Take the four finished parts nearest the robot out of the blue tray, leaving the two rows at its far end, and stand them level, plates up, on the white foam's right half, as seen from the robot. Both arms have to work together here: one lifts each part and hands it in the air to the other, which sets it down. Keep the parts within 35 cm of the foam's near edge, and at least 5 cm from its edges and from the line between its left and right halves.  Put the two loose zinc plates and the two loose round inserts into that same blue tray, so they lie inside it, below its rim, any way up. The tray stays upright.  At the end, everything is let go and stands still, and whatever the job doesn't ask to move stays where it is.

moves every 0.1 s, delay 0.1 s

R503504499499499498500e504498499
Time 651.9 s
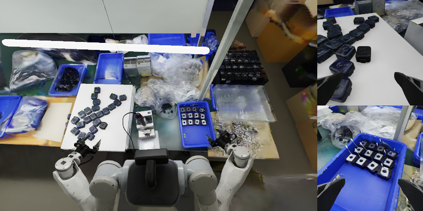C563 R583756324463559572588498547083e564733216 L384755315527556578594501466082e420734207

R510514495496495493500e514491498
R520529490493489486500e528481497
R528540484489483481500e538472497
R534547476486478478500e544465501
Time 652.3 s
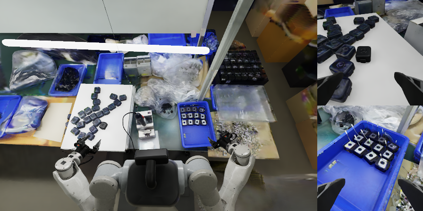C563 R589764322465569563581488557083e571728215 L384755315527556578594501466082e420734207

R538549470484474477500e546459506
R540549464482472478500e545456512
R541544460481470481500e541457518
R539536459481471484500e535461522
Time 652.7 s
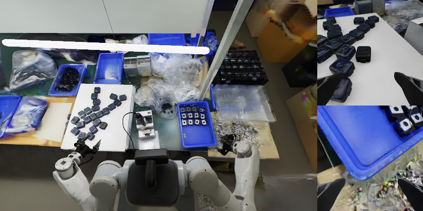C563 R605783310473591532546483587083e590712219 L384755315527556578594501466082e420734207

R535527464483475488500e527467523
R527518471486480492500e519476520
R518510481491488495500e510486512
R508504491497496498500e504494504
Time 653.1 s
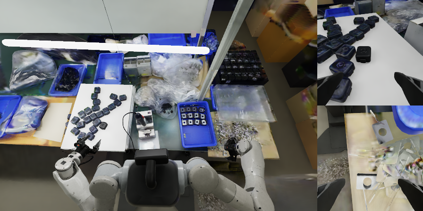C563 R617792297482598504512498599083e600700227 L384755315527556578594501466082e420734207

R502501497
hold
hold
hold
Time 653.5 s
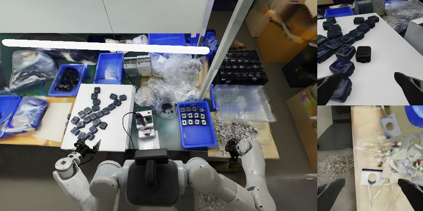C563 R618793296483598502510500600083e601699227 L384755315527556578594501466082e420734207

R501502500500501500464
R501503501500502500464
R502503501499503500479
R502503502
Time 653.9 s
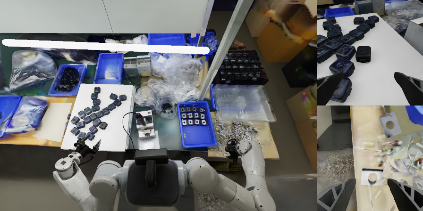C563 R619794296483598502512500599049e601699228 L384755315527556578594501466082e420734207

R501503501500502500500
R501503501
R501503501500502500500
R502503501500503500500
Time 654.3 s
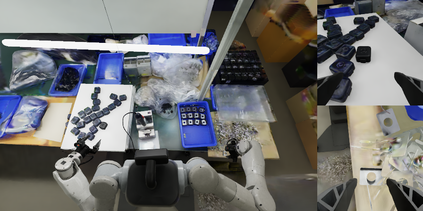C563 R619795296483598502514500599048e601699228 L384755315527556578594501466082e420734207

R502503502
R501503502500502500500
R500503501
R500504501
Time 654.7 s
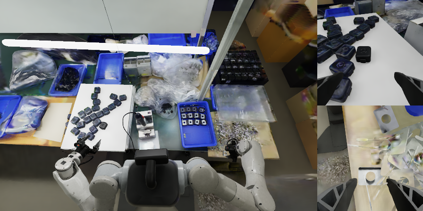C563 R620796296483598503517500599048e602700229 L384755315527556578594501466082e420734207

R501504501
R501503501
R501503500
R500502500
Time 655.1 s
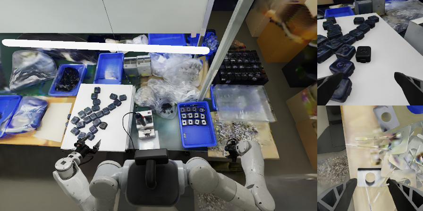C563 R620797296483598503518500598048e602700230 L384755315527556578594501466082e420734207

R500503500
R501503501
R501504501
R501504500
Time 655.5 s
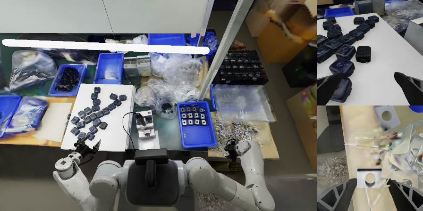C563 R620798297483598503517500598048e602700230 L384755315527556578594501466082e420734207

R500500500
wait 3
R500501500
hold
R500501500500500500478
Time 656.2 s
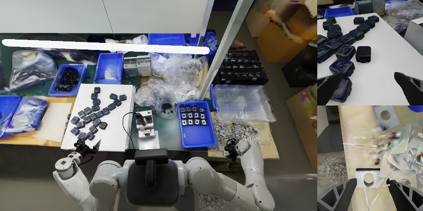C563 R620798297483598503517500598047e602700230 L384755315527556578594501466082e420734207

R500501500500500500478
R500501500500500500488
R500501500500500500488
R500501500500500500488
R501480489
R501458479
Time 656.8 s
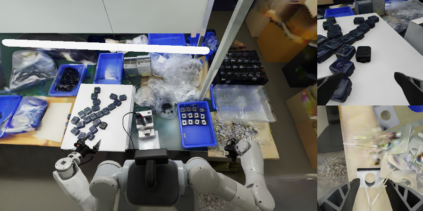C563 R620797296483598503517500598038e602700229 L384755315527556578594501466082e420734207

R486457500501501500490
R470465525501503500490
R463468534
R463468534
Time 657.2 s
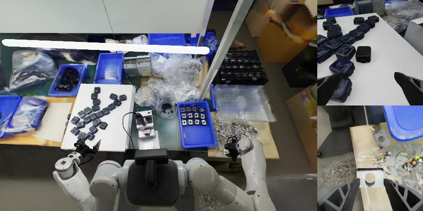C563 R612782298483598503521501598038e600697224 L384755315527556578594501466082e420734207

R463468534e512488519
R462468535e513485524
R479482519
R494495505
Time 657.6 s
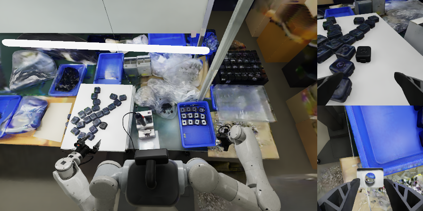C563 R598769311482598504521500598038e604694231 L384755315527556578594501466082e420734207

hold
hold
R497502503500499500490e501499504
R487509511501496502490e505497513
R475517521501493504490e509494526
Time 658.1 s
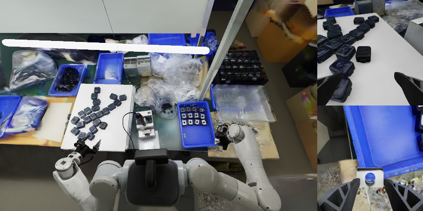C563 R596770313482598504519500598038e605693234 L384755315527556578594501466082e420734207

R467524525500490504490e511491538
R463529525500489504490e510488546
R465532520499490503490e507484550
R474533514499491500490e504481552
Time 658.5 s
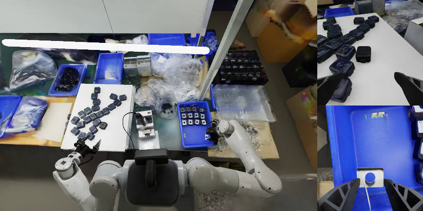C563 R582780323475597502506499600038e609689250 L384755315527556578594501466082e420734207

R484531510499493497490e499479550
R494528504498495496490e496480546
R502523502498496495490e493482539
R510515505500497494490e493483531
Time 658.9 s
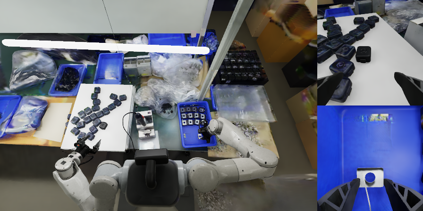C563 R575792327478598499497500600038e609681268 L384755315527556578594501466082e420734207

R508508504500498496490e495489518
R505503501e498496506
R502501501
hold
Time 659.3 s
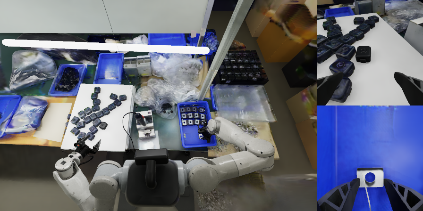C563 R578795328483598499495501600038e607677276 L384755315527556578594501466082e420734207

hold
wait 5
R500504500
R500508500
R500505499500500500514
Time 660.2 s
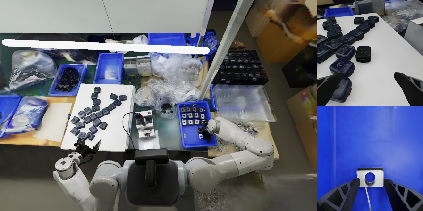C563 R578796329483598499495500600038e607677276 L384755315527556578594501466082e420734207

R500501499500500500514
R500477500500500500509
R500454500
R508454490503509502500
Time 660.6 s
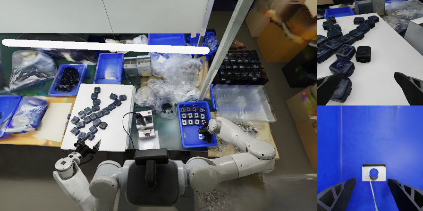C563 R579791327484599497494502600051e607681270 L384755315527556578594501466082e420734207

R518463475504517503500
R523466466504521504500e480547415
R527466466504520503500
R529469462503519502500
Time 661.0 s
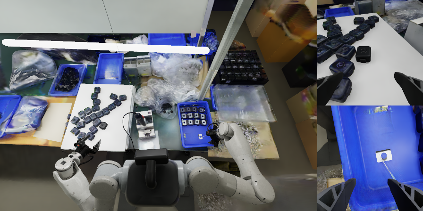C563 R587776316480598504516499599051e604700237 L384755315527556578594501466082e420734207

R529469462502519501500e478493449
R517482479501511500500e491487473
R507495493
hold
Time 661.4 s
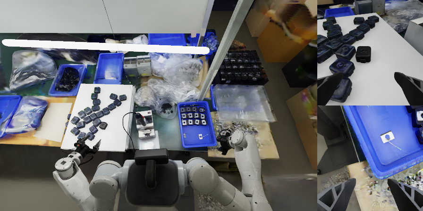C563 R596767305480598510535497593051e597700221 L384755315527556578594501466082e420734207

hold
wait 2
R498502501501503501500e498502497
R496508504504511504500e493506492
R495515508507522506500e487510486
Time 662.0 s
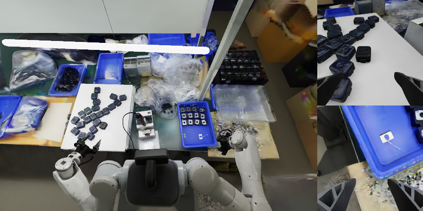C563 R595767305479597513540496592051e596701219 L384755315527556578594501466082e420734207

R497521507507531507500e482514482
R500526503505535507500e478517481
R504530496503537506500e475519481
R505531488500536505500e473518482
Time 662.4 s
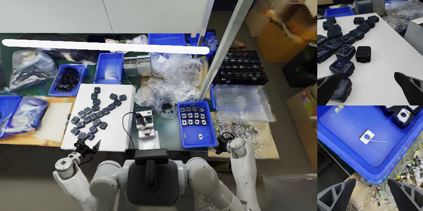C563 R596777307482593531578494562051e588706213 L384755315527556578594501466082e420734207

R503530482497531504500e476516486
R501525483496523503500e481513490
R498516488497513502500e488508495
R498507496499505501500e495504498
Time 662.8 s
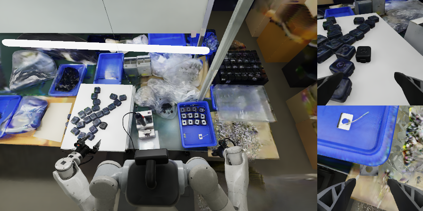C563 R598788301491594533596499526051e580712207 L384755315527556578594501466082e420734207

hold
hold
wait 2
R500501501
R500502501
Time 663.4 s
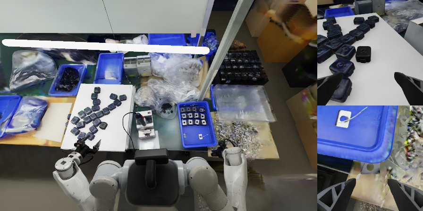C563 R597789300492594533597500524051e578713207 L384755315527556578594501466082e420734207

R500503501
R500504501
R500503502
R501503502
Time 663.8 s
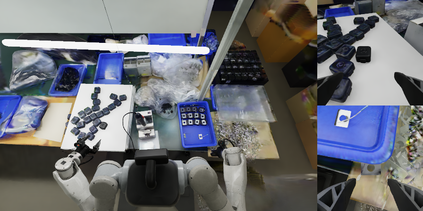C563 R597790301491594533597501523051e578713207 L384755315527556578594501466082e420734207

R501503502
R501503502
R500503502e505497502
R501503502e505496502
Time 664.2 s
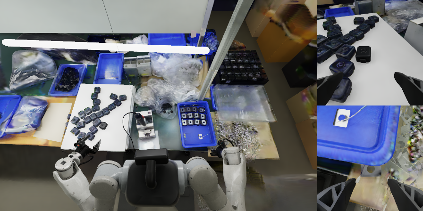C563 R597791301492594533597500523051e579714208 L384755315527556578594501466082e420734207

R500503500
R500503501
R500503502
R500503502
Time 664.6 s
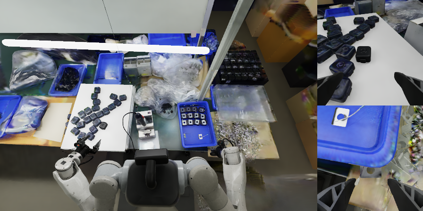C563 R597792302492594533597500523051e580713208 L384755315527556578594501466082e420734207

R500503502
R500503502
R501503502
R501503502
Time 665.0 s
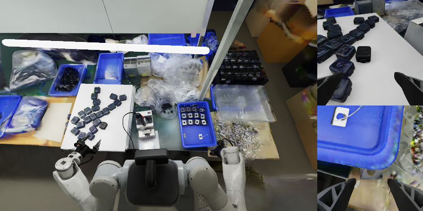C563 R596793302491594533597501523051e580714209 L384755315527556578594501466082e420734207

R501503502e506497503
R501503502e506496503
R500503500
R500503501
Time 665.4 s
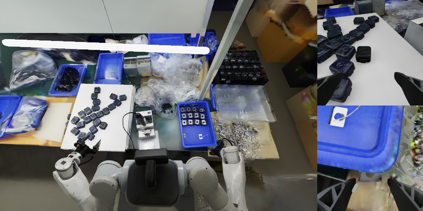C563 R597795303492594533597500523051e581713210 L384755315527556578594501466082e420734207

R500503502
R500503503
R500503502
R500503502
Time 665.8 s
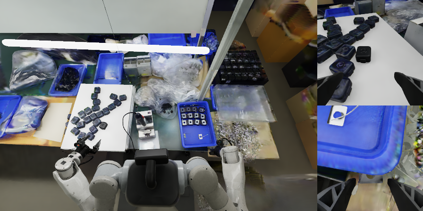C563 R596796303491594533597501523051e581714210 L384755315527556578594501466082e420734207

R500502503
R500502504
R501502503e506497504
R501503503e507496503
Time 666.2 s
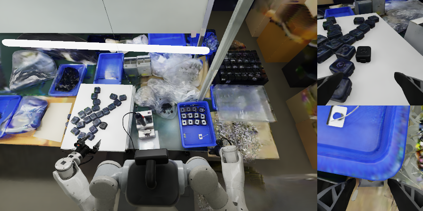C563 R596797305491594534597501523051e582715211 L384755315527556578594501466082e420734207

R500503501
R499503501
R500503501
R501503501
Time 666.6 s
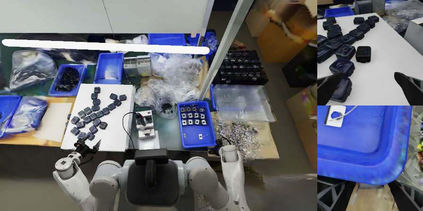C563 R596798305492594533597500523051e583714212 L384755315527556578594501466082e420734207

R501503501
R501504501
R501504499
R500500500
